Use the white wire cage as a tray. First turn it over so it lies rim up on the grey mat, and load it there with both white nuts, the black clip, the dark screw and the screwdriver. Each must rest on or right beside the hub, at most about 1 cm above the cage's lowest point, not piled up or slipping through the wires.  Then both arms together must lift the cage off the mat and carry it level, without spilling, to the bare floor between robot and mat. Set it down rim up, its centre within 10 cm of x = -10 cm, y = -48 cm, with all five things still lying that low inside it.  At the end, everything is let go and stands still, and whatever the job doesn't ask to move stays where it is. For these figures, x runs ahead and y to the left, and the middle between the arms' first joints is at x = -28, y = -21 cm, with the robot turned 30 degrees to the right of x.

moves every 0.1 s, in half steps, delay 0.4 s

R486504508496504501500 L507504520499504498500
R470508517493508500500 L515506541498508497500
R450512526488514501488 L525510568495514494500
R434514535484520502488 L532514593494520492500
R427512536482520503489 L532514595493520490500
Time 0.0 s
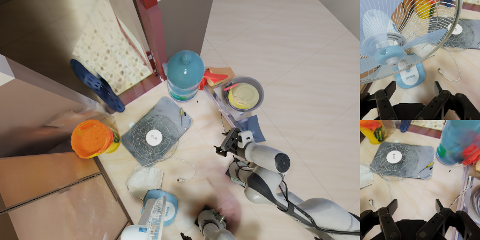C580 R557703255462589525557501582088e669652155 L496699124462588527559501581087e623687060

R418510537481520501491 L531514601493520487500
R412508539480522502491 L531514604493520487500
R409508541480522502492 L532510605493520487500
R423504534482518503500 L526504587495514489500
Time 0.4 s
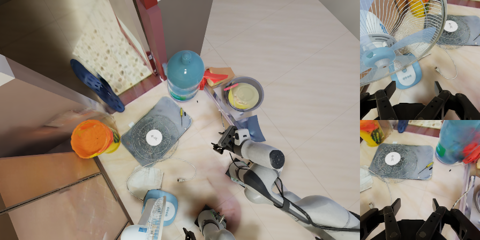C580 R553706259463590524562505578076e664646159 L500701133465590527565502576087e620684057

R420508533482518503491 L525502588495514489500
R417510533482520503491 L522502592493516490500
R411512535481520504492 L525506603493518490500
R424508528485518503500 L522504588493516490500
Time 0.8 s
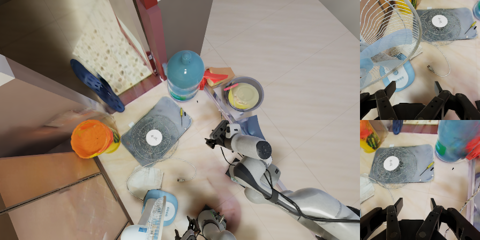C580 R543709264464591520568511572067e654637168 L505705146472592527572501569087e614675054

R421512530485516503492 L518510593493516490500
R416516531484518505492 L516514597493516490500
R410518533484518505492 L515520605491518491500
R422514529486516505500 L514516591491514491500
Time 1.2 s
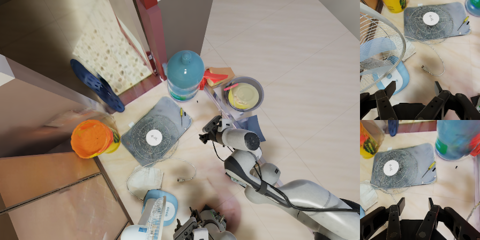C580 R535712268465592516573517566058e645631176 L508707157477593527578502563087e607665054

R420518529486516505493 L508522593491516491500
R417520528485516506493 L502526598490516493500
R412522529485516506494 L497530606491518494500e427406590
R423516524486514505500 L500526592491516494500
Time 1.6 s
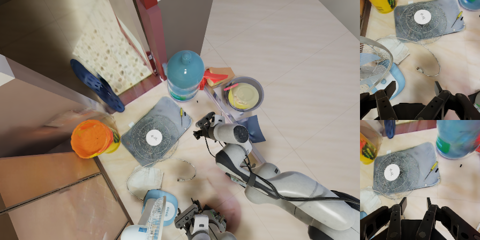C580 R526716272465593513577521560049e636627184 L509710168481595525583502556087e600653058

R420520526486514505494 L492532592491516494500
R417524525486514505494 L484536591490516497500
R411528527487514507494 L478542595489518498500
R423522524489512505500 L479536580492516499500
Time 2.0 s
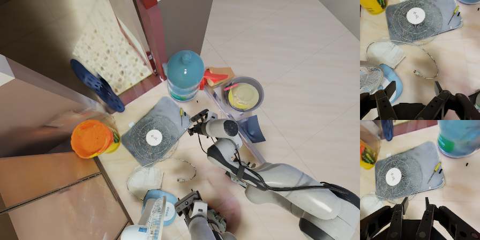C580 R517720275464593510580526554042e627626191 L509715179483596521586504551087e592643067

R420526523489512505494 L468540575488514501500
R418528523487512507495 L454544573488514504500
R412532525487512507495 L442548574486516508500
R424526521490510507500 L450540564487514507500
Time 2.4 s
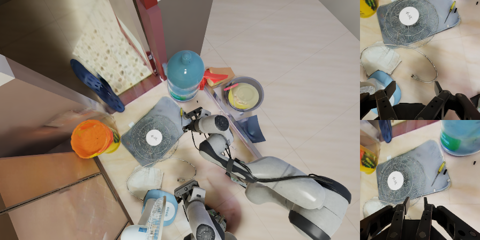C580 R509725278463593507582529549036e618626198 L509721190485597519589505544087e583634078

R421530520490508507495 L448546565487514507500
R418532520490508507500 L447550566489514508500
R414536521489508508500 L442554569488516511500
R424528518491506509500 L452546560491512509500
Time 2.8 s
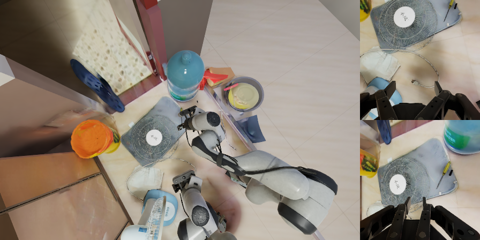C580 R500730280462592504583533544031e610627204 L504728198484598514592509539087e575629090

R422532519493506507500 L454552563491514509500
R422534519493504507500 L454558566491516511500
R417538518491504509500 L452564570491518514500
R426530517494502509500 L460554561494514512500
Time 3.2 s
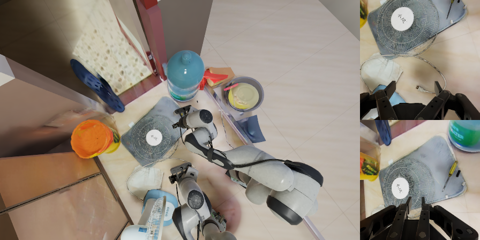C580 R492736282460592501584537540026e602630209 L498736205481598510594515531087e566626101

R421536520494502509493 L466562562495518514500
R416540521493502510493 L465566560496522515500
R411544520493502510494 L466572562496526518500
R403550523493502510500 L472576560497528517500
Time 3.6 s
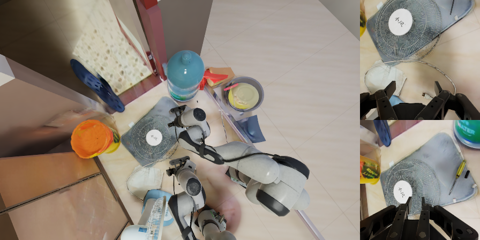C580 R484742283458591499584539536026e594633214 L493744212475597507595523522087e556626111

R400554526491504511500 L478578558497530517500
R403550526491504511500 L482572553499530516500
R402552529491504511492 L484568546500530517500
R401550530491502511492 L486564542503532518500
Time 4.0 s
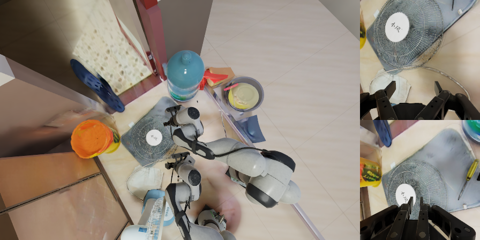C580 R475749285456590496584543534019e586638219 L488754217467594508594533509087e546628119

R405546529492502513493 L491560539503530518500
R402548529492504513500 L499560536503532518500
R401550530491504514500 L501560536503532518500
R404546528489504513500 L503556535503532518500
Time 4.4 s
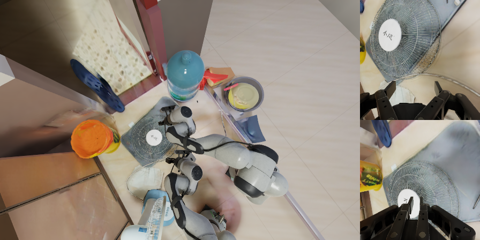C580 R464758286454588493583546530011e577646224 L487765222460591513591541493087e537632126

R401548530489504513493 L503558535503532518500
R401548527489504513492 L501560536503534518500
R404544525489506513493 L501558536503532515500
R412538522488506511500 L503556535502528513500
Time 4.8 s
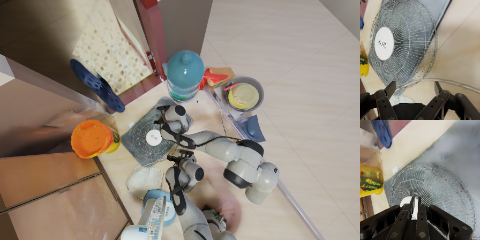C580 R453766289451587491582550528011e570656230 L487774224454586520584550478087e531636131

R422530519487506509500 L501548532502524513500
R433520516487506509500 L498540528504520512500
R442512512489506508490 L494530526504518512500
R453506510490504507496 L495522524503514510500
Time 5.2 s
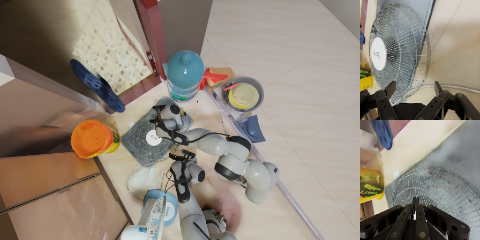C580 R443774291448585490581553526004e564667234 L488782227450582528575557465087e527639137

R457502506490504507497 L494516522501510509500
R464500504489504505500 L494514522503508508500
R464500504489504505500 L494512522503508508500
R465502503491504504500 L494514519503508508500
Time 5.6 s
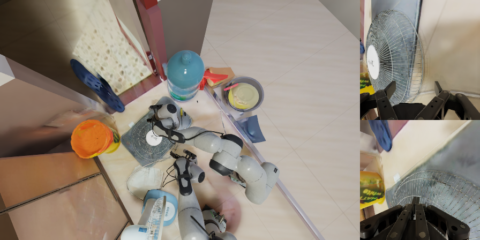C580 R437779293446583489580555524000e560676236 L489788228450580533568560458087e525643140

R466504505492504506500 L496516518503508508500
R470502502492504506500 L496514518503506508500
R474498502494502505500 L495510516504504505500
R478494501492502503500 L495506516504502505500
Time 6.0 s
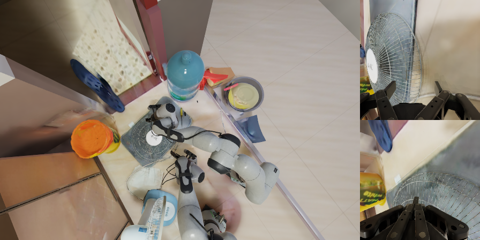C580 R434780294445583488579556523000e559680237 L489789229450579535565561455087e524644142

R481490501492502503500 L495502516
R483490500492502503500 L493500515
R486490501494504502500 L495500516
R488494501494502502500 L497502512
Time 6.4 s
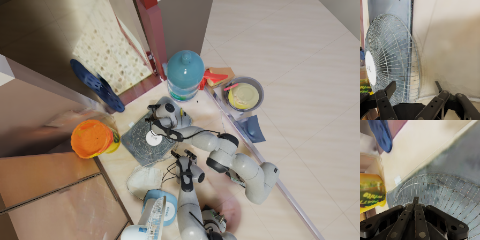C580 R432782294444582487579557522000e558682238 L489791229449578536563562454087e523645143

R491496501 L499504508
R496500501 L498504504
hold
hold
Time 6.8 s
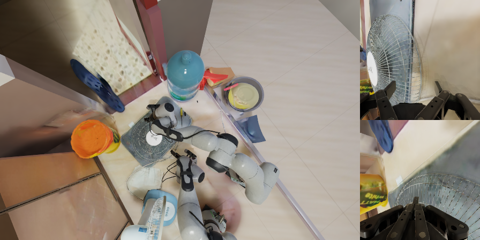C580 R431780294444582486579558521000e558684238 L488790231448577537562564455087e523645143

hold
hold
R500496497
hold
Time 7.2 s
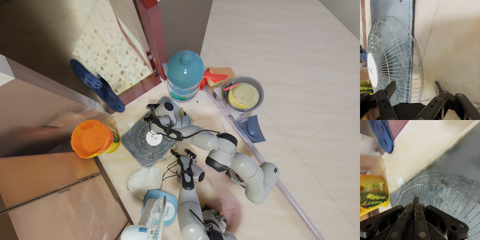C580 R430781294443581485579558520000e558685238 L488791231448577538562564455087e523646144

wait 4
R497500500 L488496504
R493504497 L474494512
R490506497 L471498514
R488510497 L474506512
R489514498 L481514508
R489518498 L487520509
R490520500 L489522508496504495500
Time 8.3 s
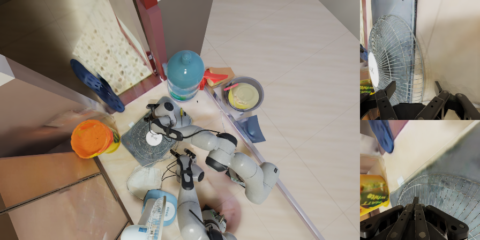C580 R430780294443581485579559519000e557685238 L486790232447576538562565456087e523646144

R491522501 L487522509496504495500
R491520501 L487520509496504495500
R491520501 L485520511498504497500
R493518500 L485518511498504497500
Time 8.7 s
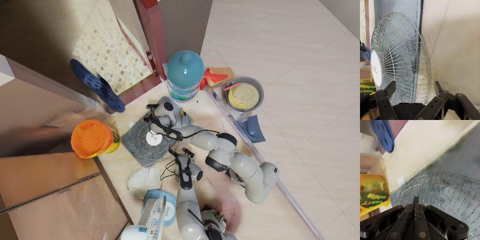C580 R429781294443581485578559520000e557686238 L483790234446575538562566457087e522647145

R493518500 L485516511496504495500
R493516500 L490514507496502495500
R491516501 L494512505496504495500
R492512503 L494512505496504495500
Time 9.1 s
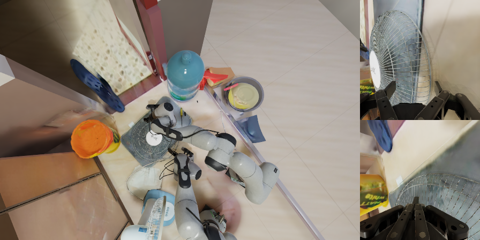C580 R429783294443581484579559519000e557687238 L481792235446575538561566457087e521649146

R492512503 L492512506496504495500
R492512503 L492512506495504496500
R492512503 L494512505495504496500
R492510503 L497506502499502498500
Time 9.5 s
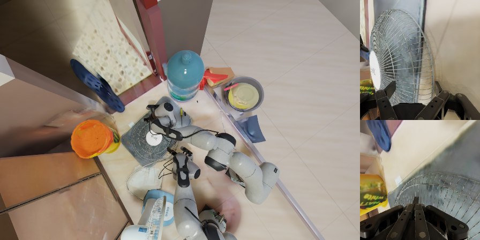C580 R429784293443581484579559519000e557688239 L480792236446575538562566457087e520650146

R494510502 L498500501500502500500
R496510501 L498494501502502503500
R498508501 L496486501505502506500
R500508500 L497480500508500511500
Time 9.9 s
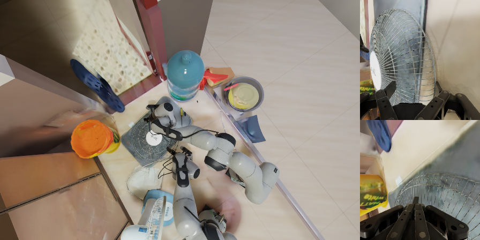C580 R429784294443581484578559519000e557688239 L479792237446575538561566456087e519650146

R503508500 L496472498511498515500
R503506500 L499464498514498519500
R506504501 L500456497516498523500
R506504501 L499448496519498526500
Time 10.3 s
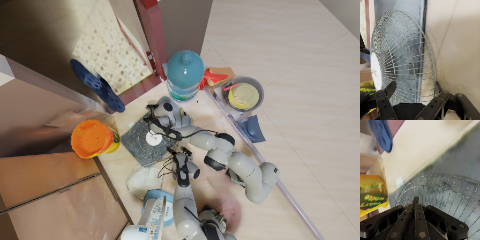C580 R428784294442580485578560520000e556690239 L479792237446574540559567456087e520650147

R506504501 L501440494521498529500
R504504502 L501432494523498535500
R504504502 L504422495525500538500
R504504502 L504418495528500539500
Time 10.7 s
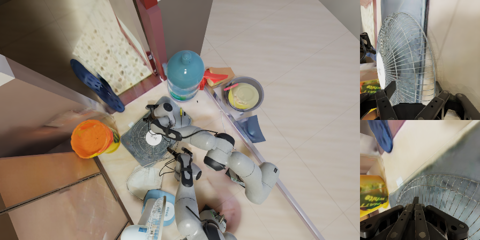C580 R427784294442580485578560519000e556690238 L479791237440567544554574461087e521650147

R504504502 L504416495528500539500
R504506502 L494428499522500531500
R506506501 L485440503516500523500
R504508499 L477452509509500513500
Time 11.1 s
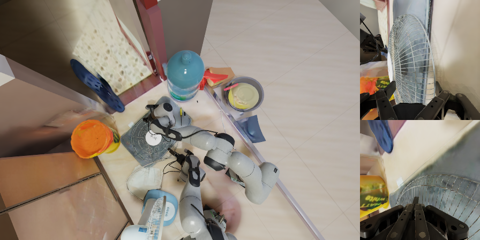C580 R427784294442580485578560519000e556690238 L480787237431552550542586469087e523649148

R506508498 L470460510507498510500
R506510498 L465464510506498508500
R506508498 L462466513505498506500
R508510497 L460468517505498506500
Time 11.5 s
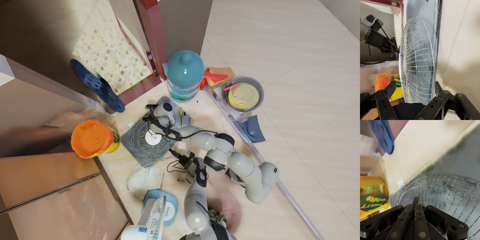C580 R427783295442580486578560519000e556690238 L481782237426540555532592476087e526649150

R508510497 L462472515504498505500
R508510497 L466474515
R508510497 L471478511
R509512496 L474480509
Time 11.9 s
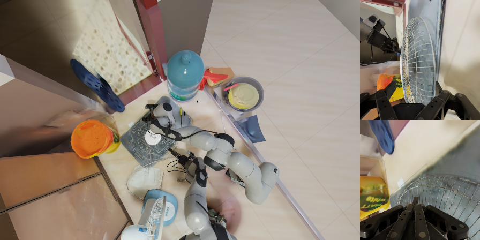C580 R426783295442580486578559519000e556690238 L479781238426538555531592477087e526649150

R509512496 L476482508
R509512496 L477482506
R509512496 L479484505
R509514496 L484488502
